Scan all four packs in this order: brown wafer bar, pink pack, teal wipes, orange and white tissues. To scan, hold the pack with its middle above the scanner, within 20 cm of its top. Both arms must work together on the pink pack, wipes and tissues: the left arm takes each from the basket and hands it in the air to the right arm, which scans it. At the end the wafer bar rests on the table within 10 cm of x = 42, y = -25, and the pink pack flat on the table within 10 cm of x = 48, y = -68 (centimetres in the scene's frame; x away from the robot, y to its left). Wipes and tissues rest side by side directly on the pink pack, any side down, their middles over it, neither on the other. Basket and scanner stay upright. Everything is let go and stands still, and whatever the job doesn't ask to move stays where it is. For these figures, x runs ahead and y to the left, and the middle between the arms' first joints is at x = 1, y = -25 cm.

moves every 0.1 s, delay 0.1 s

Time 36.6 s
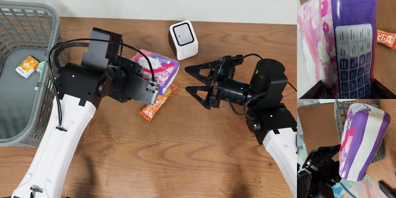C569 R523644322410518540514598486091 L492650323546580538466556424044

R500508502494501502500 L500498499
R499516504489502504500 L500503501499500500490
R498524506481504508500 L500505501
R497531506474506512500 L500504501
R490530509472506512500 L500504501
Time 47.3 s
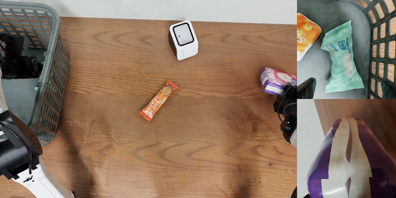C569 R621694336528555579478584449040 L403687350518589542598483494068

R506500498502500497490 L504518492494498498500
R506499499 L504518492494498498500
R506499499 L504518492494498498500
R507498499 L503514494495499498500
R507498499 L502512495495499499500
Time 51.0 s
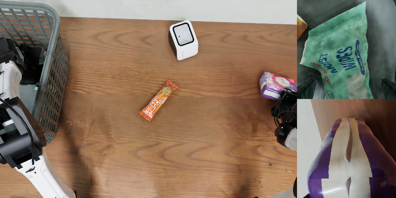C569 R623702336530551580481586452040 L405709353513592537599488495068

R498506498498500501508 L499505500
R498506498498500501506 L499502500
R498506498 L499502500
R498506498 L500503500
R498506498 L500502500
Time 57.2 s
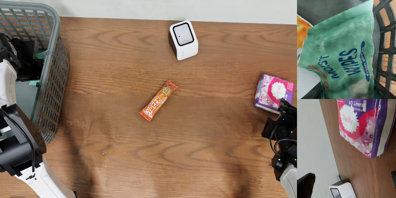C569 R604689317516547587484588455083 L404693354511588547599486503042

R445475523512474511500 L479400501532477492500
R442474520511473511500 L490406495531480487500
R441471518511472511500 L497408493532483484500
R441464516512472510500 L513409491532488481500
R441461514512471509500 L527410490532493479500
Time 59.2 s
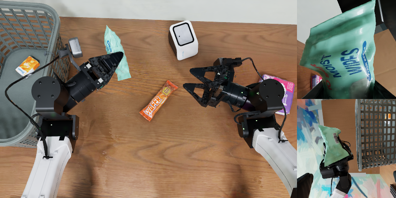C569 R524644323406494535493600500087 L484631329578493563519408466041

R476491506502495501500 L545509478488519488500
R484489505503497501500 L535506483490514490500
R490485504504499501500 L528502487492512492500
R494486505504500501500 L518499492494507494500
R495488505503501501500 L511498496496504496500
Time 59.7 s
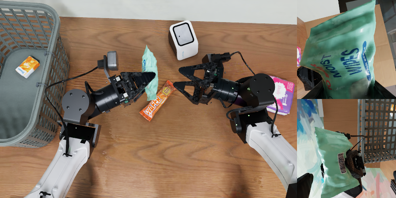C569 R517642322404493528493600502087 L503635317591488540498403476041

R496490505503501501500 L504496501499501497500
R495490505503501501500 L499495505
R496490505503501501500 L497496507
R496490505503501501500 L497496507501497499500
R496490505503501501500 L497496507502497499500
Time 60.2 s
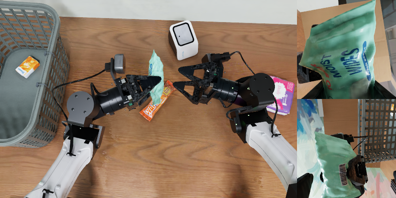C569 R517642322404493528493600501087 L506636315592487536494402480041

R496490505503501501500 L497495507502497500500
R496490505503501501500 L497495507502497500500
R497492505 L497495507503497500500
R498496504 L497494507504497499500
R499499503 L497494507504497499500
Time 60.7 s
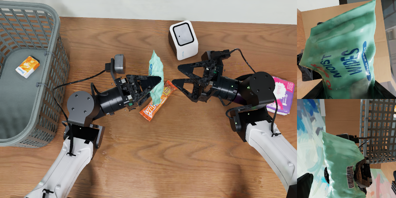C569 R516639323404491528492600504087 L506636315592488536495402481041

R499500502 L497495507503497500500
R499500502 L497496507502497500500
R499500502 L497496507502497500500
R499500502 L497495507503497500500
R499500502 L496495507503497500500
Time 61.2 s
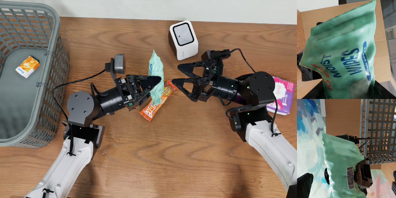C569 R516639323404491528492600504087 L506636315592487536494402481041

R500501502 L497495507503497500500
R500502502 L497495507503497500500
R500502502 L496495507503497500500
R500502501 L497495507503497500500
R500502501 L497495507503497500500
R500503501 L496495507503497500500
R500503501 L496495507503497500500
R500503501 L496495507503497500500
R500503501 L496495507503496499500
R500503501 L496494507503496499500
R491504502499501500500 L498497504501498500500
R482504502499502500500 L500500500500500500500
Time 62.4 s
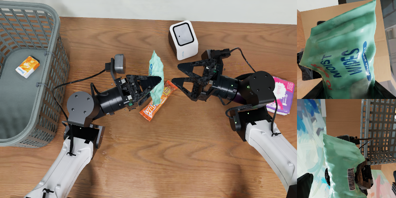C569 R516639323405491528492600505087 L506636315592487536494402480041

R475503503499503500500
R475500507499504500500
R476498510500504500500 L499497502
R477497511501504500500 L499497502501499500504
R482498510501503500500 L499497502
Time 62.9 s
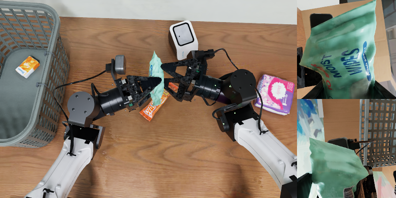C569 R505640324405492529493600502087 L506637315593488536495402481041

R487498509 L499496502
R494499507 L499496502
R497499504 L499496502
R499498501 L499496502
R500497500 L499496502
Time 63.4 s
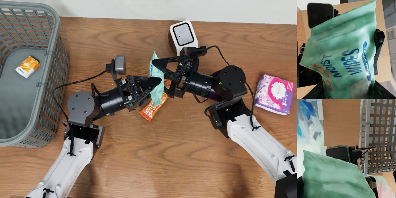C569 R501640326405492531493600503087 L506637315593488536495402482041

R500497500500500501494 L499496502
R500496499500500501494 L499496502
R500496499500500501489 L499496502
R500497499500500501489 L499496502
R500497499500499501489 L499496501
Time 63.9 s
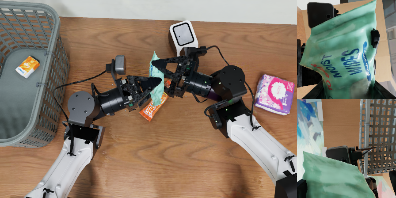C569 R501640327406492532493600503076 L506637315593489536495402482041

R500498499500499500489 L499495501
R500499499499499500489 L499495501
R500501498499499500489 L499495501
R500502498498499500489 L499494501
R500504498498499500489 L499494501
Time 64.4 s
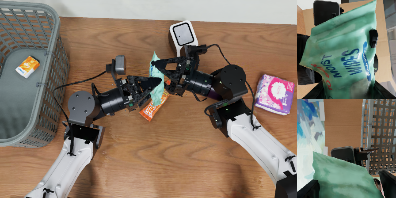C569 R501638327406491532492600505057 L506637315593489536495402483041

R500504498498499500489 L499494501503499499500
R500504498498499500494 L499494501503499499500
R500504498498499500494 L499494501503499499500
R500504498498499500494 L499494501
R500504498498499500504 L499494501503499499500
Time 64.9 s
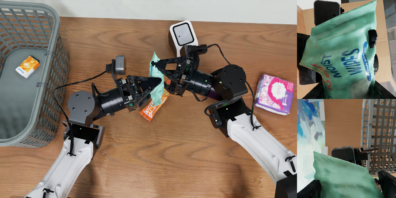C569 R501638327406491532492600505055 L506637315593489536495402483041

R500504498 L499494501
R500504498 L499494501
R500504498 L499494501
R500504498 L499494501
R500504498 L499494501
R500504498 L499495501
R500505498 L499495501
R500505498 L499495501
R500505499497499499500 L499496501
R500505499497500499500 L499496501
R500505499 L499496501
R500505499 L499495501
R500505498497499499500 L499496501
R500505498497499499500 L499496501501499500530
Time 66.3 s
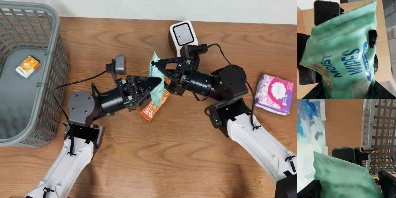C569 R501638327406490532492599506055 L506637315593489536495402482041

R500505498497499499500 L499496501501499500530
R500504499 L500497501500499500516
L499497501
L499497501
L499497501
L490499497
L480500493
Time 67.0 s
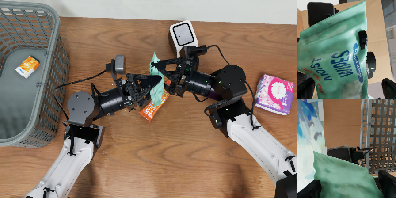C569 R501639327405492532492600503055 L506636315593488536494402481070

L466503492500498501500
L455508493497497502500
R503502509503503498500 L462504507496492504500
R504503519505506496500 L475502520494489507500
R508505538510512492500 L481497530497486510500
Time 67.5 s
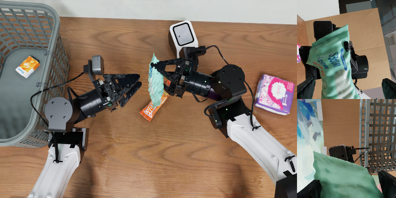C569 R500641327405494531494600501055 L493636316589490544498401483070

R510502555516517489500 L478483536505482513500
R516497571525522484500 L471480537509479517500
R522496581529525480500 L467482537509478520500
R525498584532525475500 L462483534509478524500
R527499583532525472500 L459485531509478528500
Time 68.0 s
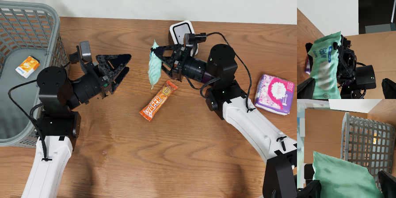C569 R503649346412508547515598511055 L485635329579509561517402493070

R529499579532523469500 L453489528507479532500
R531498577531521467500 L449492526506480535500
R533499574529519465500 L443496523504482538500
R535499571528518464500 L440499519501484540500
R536499567527516462500 L437501514498487542500
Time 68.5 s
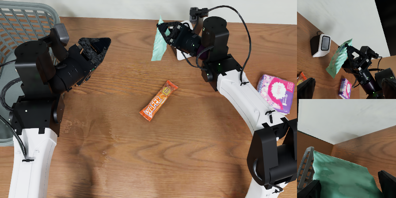C569 R510656373431525568555579527055 L469631337553535577554416501070

R537500564525515461500 L435501511497490543500
R537499559523514461500 L433503507495494543500
R538498555522513462500 L431506504492496543500
R536497548519512465500 L430511501488500542500
R535496542517511468500 L430513499486502542500
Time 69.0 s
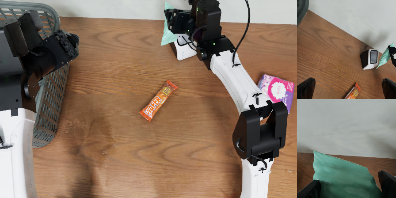C569 R519663393454536581586539532055 L445631339521560577586452515070

R531494535514509473500 L428518499483506540500
R529493529512508477500 L427523499481508539500
R525490523510507483500 L425532501478512536500
R522489518509506487500 L425540501475515533500
R519488514507505491500 L428549505476518527500
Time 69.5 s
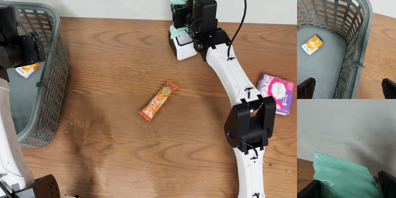C569 R525667403469538587595510530055 L419639340492579561599499514070

R516488511506505494500 L433556508477520522500
R515488509505504496500 L441563511481521515500
R514488508504504498500 L448567513484522510500
R513488508504504499500 L456567517491521506500
R513488508504504499500 L464567519495520503500
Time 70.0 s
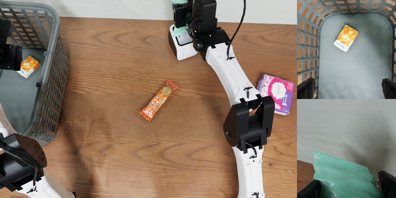C569 R526667404472538588596504529055 L393662346483588545597523490070

R513488508504504499500 L476565516498518499500
R512488508504503499500 L486568512497516494500
R512488508504503499500 L493563508498514492500
R512489508504503499500 L496555506500512492500
R522492504501504498500 L500544502500509492500
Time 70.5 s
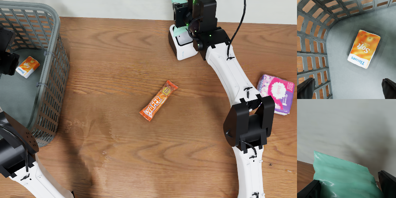C569 R526666404472538588596504529055 L381681356487586550592529474070

R531495501497505496500 L503536500500507492500
R549500494492506494500 L505529497498505493500
R561496489490507493500 L505525495497503493500
R573491481488508493500 L504522494497502493500
R577480475489508494500 L504522493497502494500
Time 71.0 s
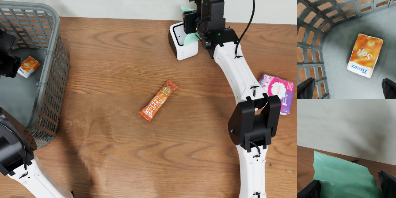C569 R539678400480557580597502523055 L381686358492584553591528469070

R577472471491508495500 L503522493496501494500
R575471470492507496500 L503522492496501494500
R572477467491507497500 L503521492496501494500
R571483466490507498500 L503521492496501494500
R570487464490508498500 L503521492496501494500
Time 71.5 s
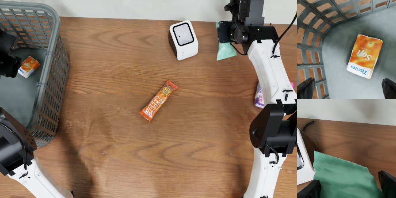C569 R569681386493577564600501509055 L381686358492584554591528469070

R569487463491508498500 L503521492496501494500
R569485461492508499500 L503521492496501494500
R568484460492508499500 L503519493496500494500
R568484459493509500500 L503513495497500496500
R566486458494510500500 L503505498
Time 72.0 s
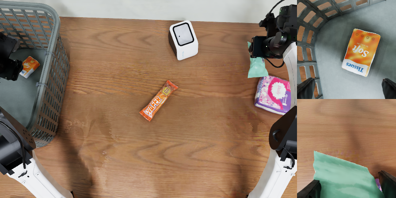C569 R597687368500590544600502495055 L381691356496586551592524468070

R563486458494510500500 L502500499
R560487458495510500500 L502500500
R553486463497508499500
R548485466498507499500
R535490475500505499500
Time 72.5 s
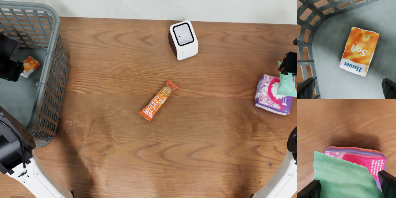C569 R622690349503596529597503478055 L381692356497586551592523467070

R526495483501503498500
R515497491503501498500
R509496497504500498500
R507490499504500497500
R507483500505500497500
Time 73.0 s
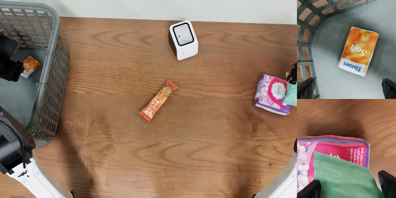C569 R628696343503597524596504474055 L381692356497586551592522467070

R507480501506500497500
R507480501505500497500
R507479501505500497500
R508479501506500497500
R507479501506500497500
R507479501505500497500
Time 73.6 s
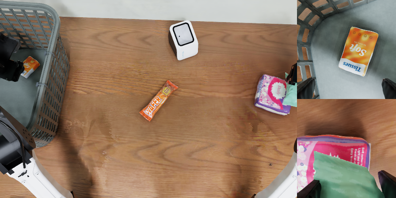C569 R628697343503597524596504474055 L382692356497586551592522467070

R507479501505500497500
R508478501506500497500
R507478501505500497500
R507479501505500497500
R508478501505500497500
R508478501505500497500
R508478501506500497500
R508478501506500497500
R507478501505500497500
R507479501505500497500
R508478501505500497500
R508478501505500497500
R507478501506500497500
R507478501506500497500
R507479501505500497500
R508479501505500497500
R508478502505500497500
R509484502507500496500 L503509505
R510489501508500496500 L506518510
R510495500508500496500 L505531512
R510497499507499496500 L508546510497499499500
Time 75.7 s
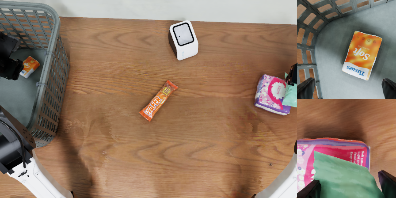C569 R628698344504596527596503474055 L381691358496585553592524468070

R509506499505499497500 L506550506496499498500
R507514498503499498500 L504547504495498499500
R507510498 L501535502496498500500
R507506499 L501527501497499500500
R507501499 L500519498
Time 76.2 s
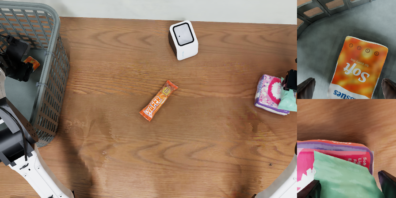C569 R629706343506595529597502475055 L383705362497585552592523468070

R506500498 L500515497
R503500498500500500500 L498512495
R499501498 L496512494
L496512494
R501501498 L498512495
R502501497 L499512495
R502501497 L499512495
R502501497 L498510496
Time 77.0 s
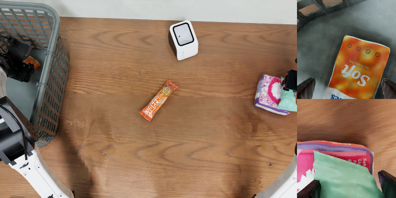C569 R629706343506595530597502475055 L383707362498585552592522468070

R502501497 L498508497
R503501497 L498508497
R502501498 L498507497
R501501498 L498507497
L498507497
L498507497
L498507497
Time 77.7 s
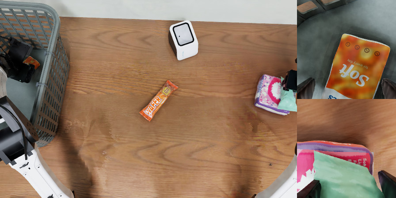C569 R629706343506595530597502475055 L383708362498586551592522468070

L498505497
L498503498
L497502498
L497502498
L497502498
L497502499
L497502498
L497502498
L497501499
L497502499
L497501499
L497501499
L497501499
L497501499
R500501499500500501520 L497501499500500501495
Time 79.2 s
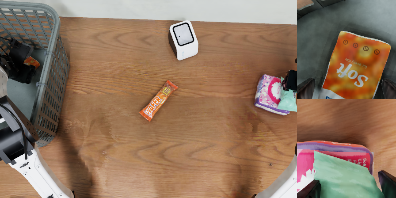C569 R629706343506595530597502475055 L383709362498586551592521468070

R500501499500500501520 L497500499500500501495
R500500500500500500512 L498500499500500501492
R500497503 L498501498500500501492
R500497503 L498501498500500501492
R500497503 L499501498500500500492
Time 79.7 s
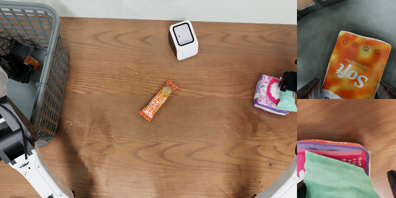C569 R629707342506595529597502474074 L383710362498586551592522468058

R500497503 L498499498500500500492
R500497503 L498499498500500500492
R500497503 L498499499500500500492
R500497503 L498499499500500500495
R500497503 L498499499500500501495
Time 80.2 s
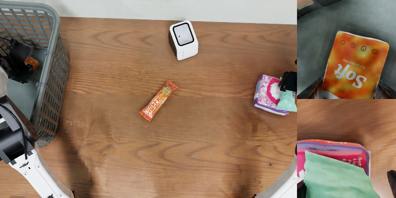C569 R629707342506595529597502474074 L383710362498586551592522468051

R502475506504501498500 L502476504502500501506
R504452508507501497500 L506452509504500501500
R499443506507501498500 L512431509507497499500
R494437505509501498500 L513413511511494498500
R479431511516506502500 L523400507513489495500
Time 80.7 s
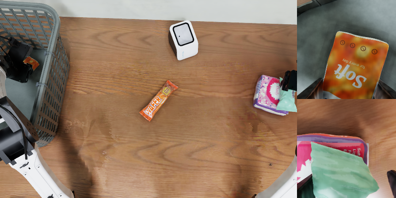C569 R628704341504596526597503474074 L384707360499588548593518467051

R466429517523510506500 L529393506516485492500
R446434520526513516500 L534389504519483489500
R432444517525513525500 L537391501520482487500
R426456513522513533505 L543397496519482483500
R424462510519511538505 L547403493518483479500
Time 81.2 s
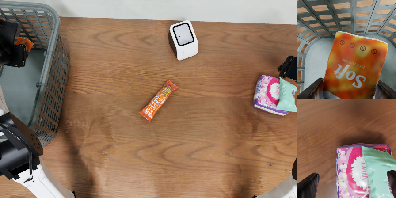C569 R613680346498586551592521467075 L394674360498580560599512488051

R422464507515509541505 L555411490517484475500
R420462505513506543500 L560414488517485472500
R419461502510502544500 L570422485515488468500
R418461497508499545500 L577431481512490464500
R417460492505495545500 L583448480507493460500
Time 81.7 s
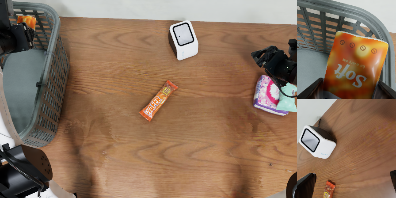C569 R585670351468566568569566469081 L414645357506568573598483507051

R416460487501492544500 L586459480503496457500
R417459482498488542505 L587472478497499456500
R419459478497486541505 L587478477493501456500
R422459472495483538505 L586484475489503458500
R424461467492480535500 L585487473486504459500
